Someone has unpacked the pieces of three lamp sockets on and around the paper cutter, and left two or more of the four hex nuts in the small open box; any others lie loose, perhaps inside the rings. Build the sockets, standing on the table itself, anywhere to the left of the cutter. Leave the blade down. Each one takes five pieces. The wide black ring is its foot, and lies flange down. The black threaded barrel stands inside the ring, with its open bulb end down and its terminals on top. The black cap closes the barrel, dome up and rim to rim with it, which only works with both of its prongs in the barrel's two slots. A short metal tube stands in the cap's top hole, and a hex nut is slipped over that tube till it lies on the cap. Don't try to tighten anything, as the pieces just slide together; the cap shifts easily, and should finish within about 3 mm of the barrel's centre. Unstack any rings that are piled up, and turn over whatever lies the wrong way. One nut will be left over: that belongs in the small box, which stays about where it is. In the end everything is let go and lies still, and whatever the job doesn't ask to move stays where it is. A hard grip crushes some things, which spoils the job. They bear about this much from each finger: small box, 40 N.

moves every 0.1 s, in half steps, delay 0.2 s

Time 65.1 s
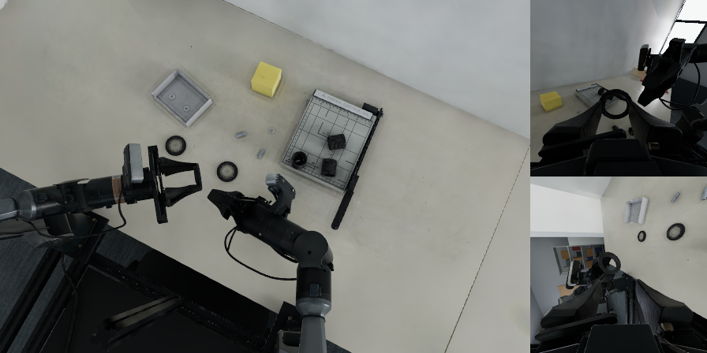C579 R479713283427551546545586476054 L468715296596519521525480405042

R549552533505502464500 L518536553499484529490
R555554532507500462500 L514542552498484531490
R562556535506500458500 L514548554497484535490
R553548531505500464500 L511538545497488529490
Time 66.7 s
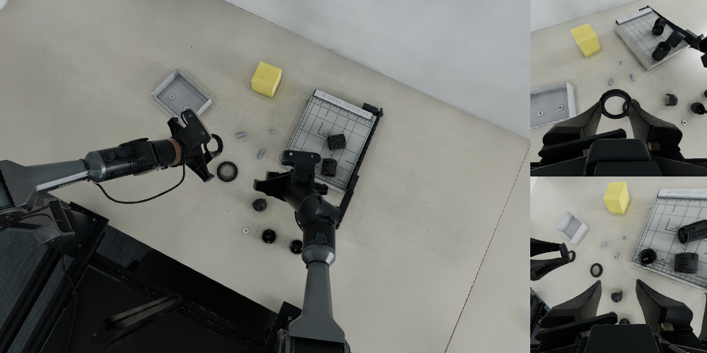C579 R511744301476585547597526501054 L468751320544585530554502416042

R571524543513478453500 L466548502476498543490
R551514533510486468500 L466542494473500542490
R532504520506494480500 L467540488473500540490
R519496513506500491500 L468536484471502538490
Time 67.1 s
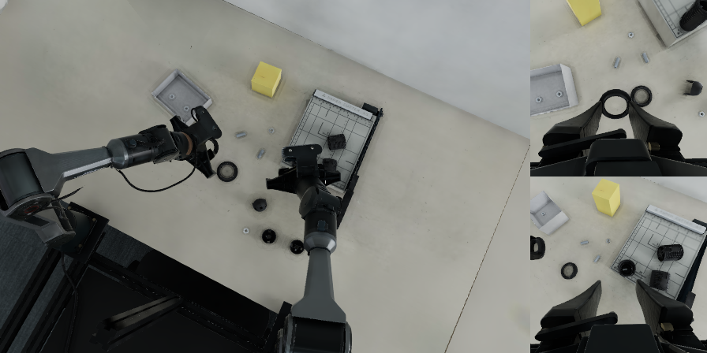C579 R521749306490587548599503514054 L463760321522596518554504416042

R514494511505502495500 L468534482470502536490
R512494510506502497500 L475532486478502525490
R512494510506502497500 L484530493487500515490
R511496506504502497500 L491526498493500507490
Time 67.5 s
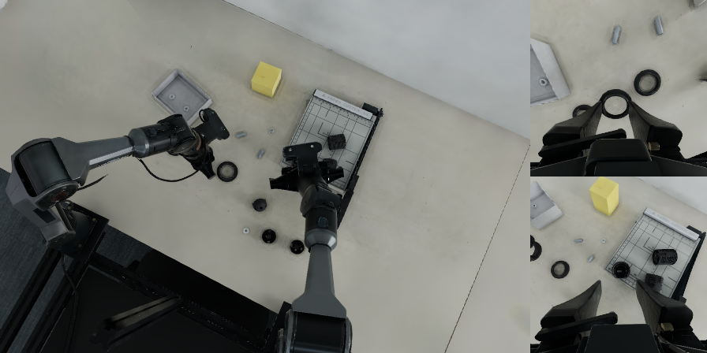C579 R522749307491587549599501515054 L459767318503600503552501414042

R509496504 L496520501
R505498503 L498514502
L499508504
L497508505
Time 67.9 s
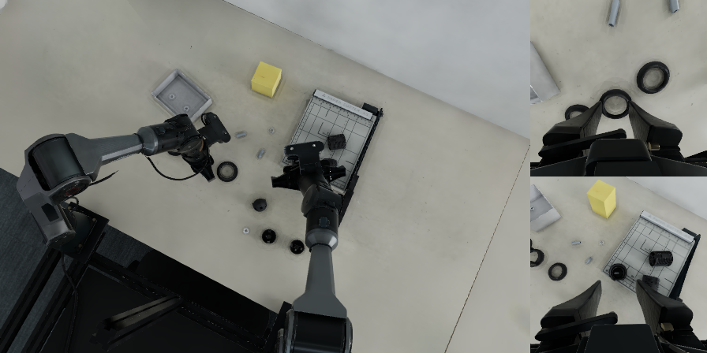C579 R523749308493586550599500515054 L458771317500600500551500414042

L494512503
L494514501
L494514501
L494508501
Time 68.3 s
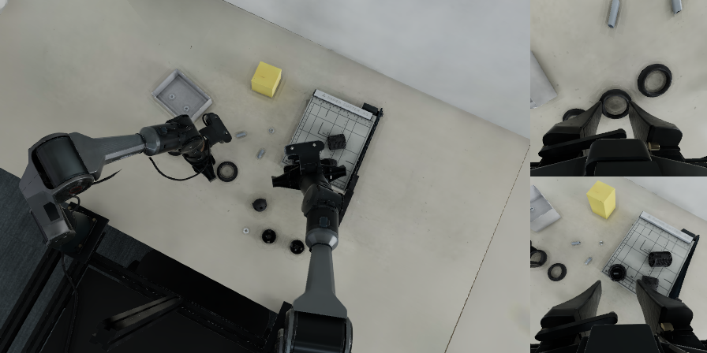C579 R523749308493586550599500515054 L459773317500600500551500414042

L494504501
L494500501
L492500502
L492500500
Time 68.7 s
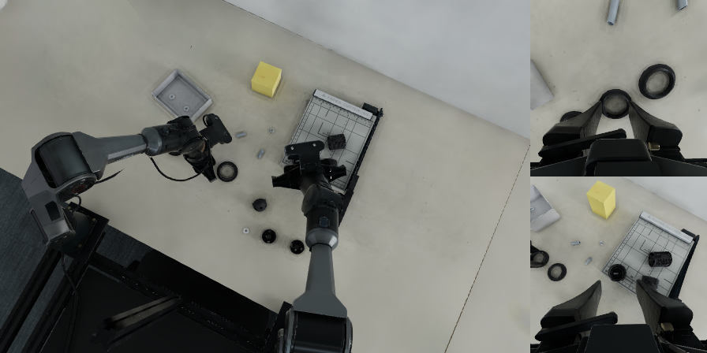C579 R523749308493586550599500515054 L459774317501600500551500414042

L492500500
L492500502
L494500501
L494500499
L494500499
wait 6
R497508507502500500500 L500500500500500502515
R495516515504500499500 L500500500500500502515
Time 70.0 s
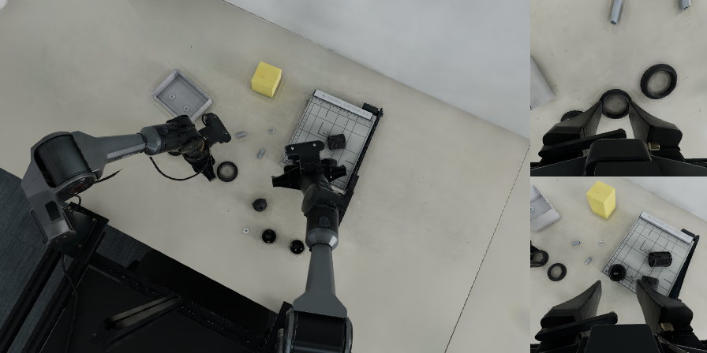C579 R523749308493586550599500515054 L458774318501600500552500415042

R494526520 L500500500500500500510
R490532520 L504500501
R489532518 L502492500500500500500
R489532516 L502484500498500502500
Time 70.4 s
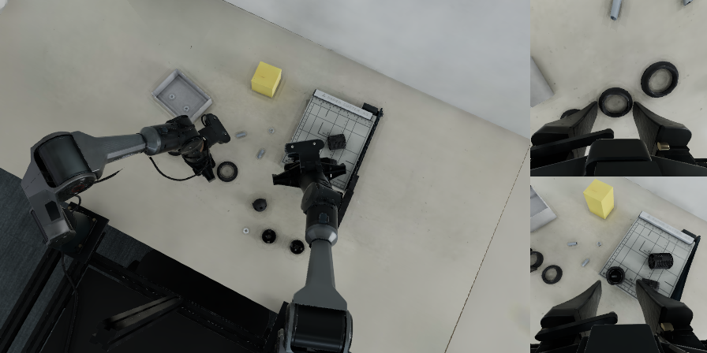C579 R523753310494586551599499514054 L458775317500600500552500415056

R490524514 L502472500500502500500
R492516510 L507464503
R493508507 L511460506
R493504507 L514462508
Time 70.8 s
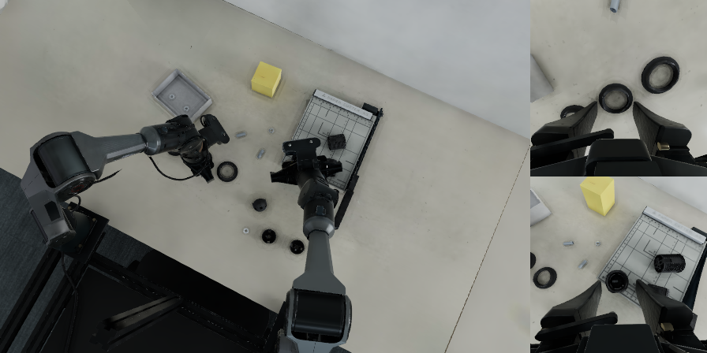C579 R522757312494586551599499514054 L456773316497600498552500415056

R493504507 L511466506
R493504507 L511468506
R493504507 L511468506
R495502505 L511474506503500495500
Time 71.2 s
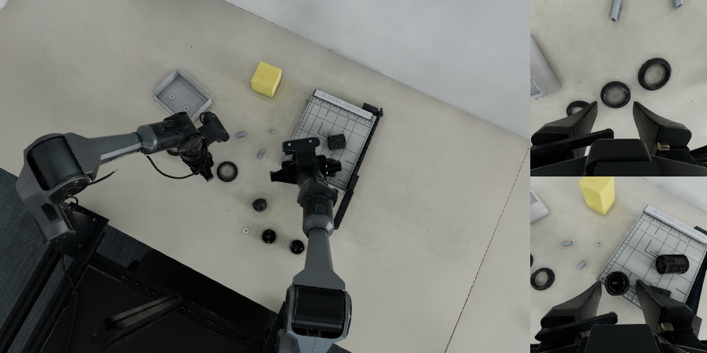C579 R522759313494586551599499514054 L457769316497600498552500415056

R493504503500498500500 L511480506503500495500
R493506503 L511484506503500495500
R493504503 L511486506
R493502503 L511486506
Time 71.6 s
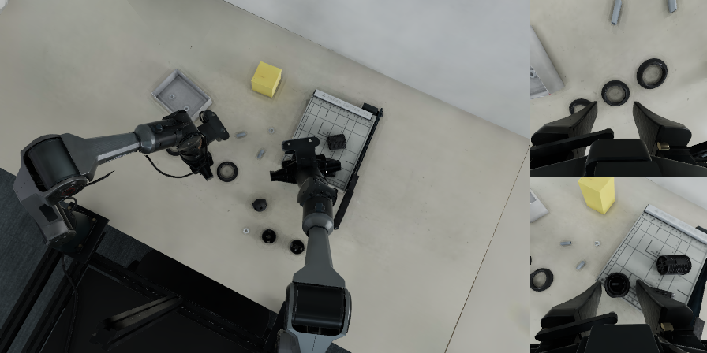C579 R522760313493586551599499515054 L457768317498600498552500415056

R494498503 L509486506
R494498503 L507488505
R494498503500500502470 L505494503
R494498503500500502470
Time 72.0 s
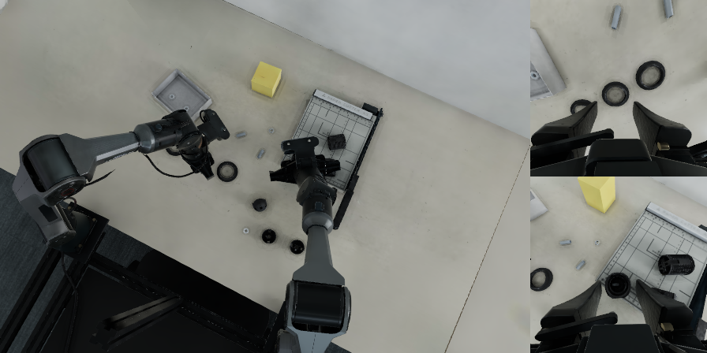C579 R522760313493586550599499515054 L458766317499600499552500415056

R494498501500500502483
R496500499500500500488
R498500498500500500488
R500500498500500500488
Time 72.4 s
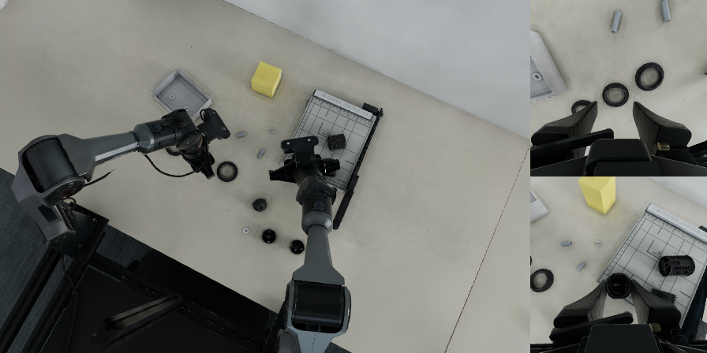C579 R521760314493586551599499515037 L458766317499600500552500414056

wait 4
R494486491495502505490 L499484516513494491500
R488474482492504510490 L501470535523490483500
R473454479493510518490 L500458543530486476500
R464438482496512523490 L501454547533484471500
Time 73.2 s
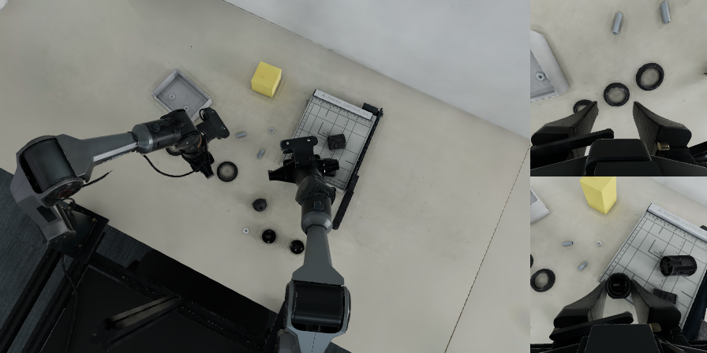C579 R520759313492587549599502514037 L458764319502600505553503415056

R448438482498514531490 L500450545533484469500
R436444476497516537490 L502446540530486468500
R425448470496518542490 L502444534528488466500
R420452464493516546490 L502444530526490465500
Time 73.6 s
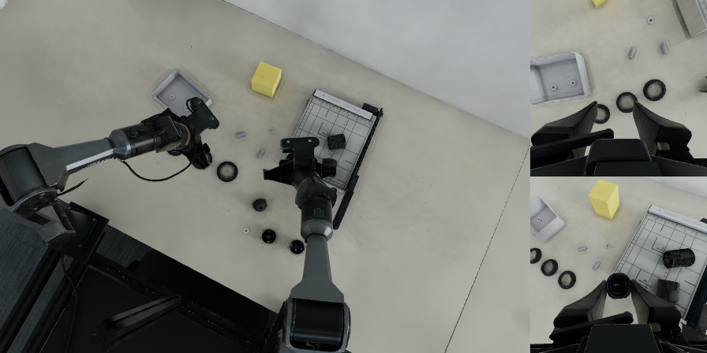C579 R515750310484585550599515506037 L458755326517596524560509421056

R441468469492510534490 L502460520519492474500
R437466467493510536490 L503458516517494472500
R432458462491512540490 L502450512518494468500
R420448456491512547490 L503438507521496461500
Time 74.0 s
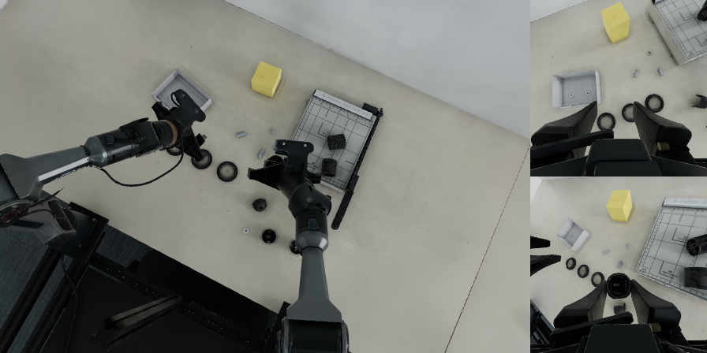C579 R504743306471582550594535497037 L458747331530588537565509425056

R414442453489510551490 L505432503520498457500
R416440453489508551490 L505430493518502456500
R418440453489506551490 L505430485516504454500
R420438452489506551490 L505432475514506455500
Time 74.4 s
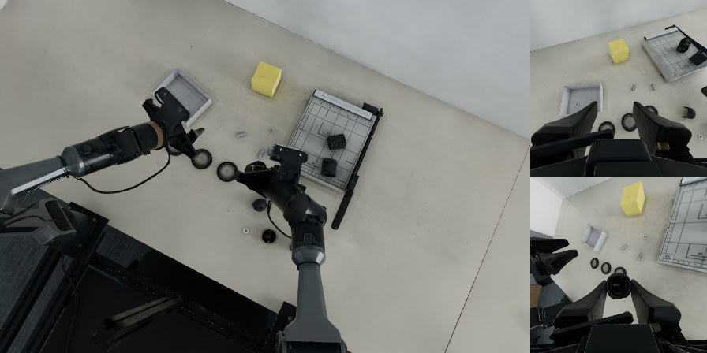C579 R492735301456574550581557488037 L459736331547574547568504426056

R422436452487504551490 L504432469512508455500
R425430449487502551490 L501432461512510455500
R427428449487500551490 L496430458511512453500
R431424446489498551490 L493430452513514453500
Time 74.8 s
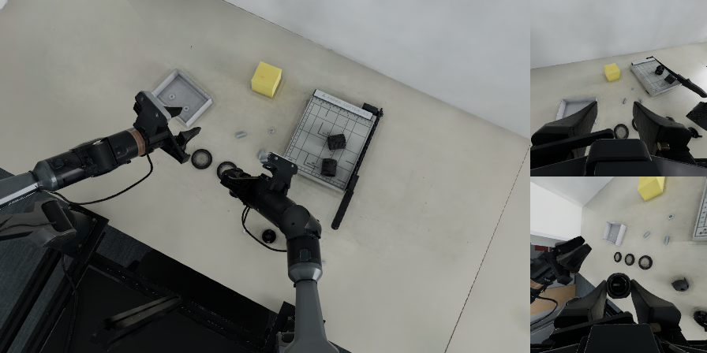C579 R481725295440563550563575481037 L459724327565556551564494424056

R433422446489496551490 L490430447513514453500
R436418443489494551490 L486430439511516453500
R438416441487492551490 L482432436509518451500
R446418441489492549490 L482442428505522454500
